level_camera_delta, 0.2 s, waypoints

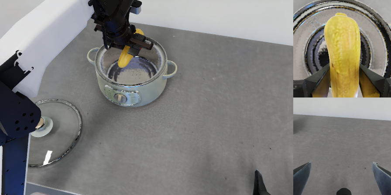R 304 486 104, 6 25 97, 100 2 -6, 87. L -48 416 450, 20 91 36, 87 0 -49, 34. Camera 604, 0 83 56, 100 0 0

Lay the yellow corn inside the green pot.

R500500500 L496498509502500499466
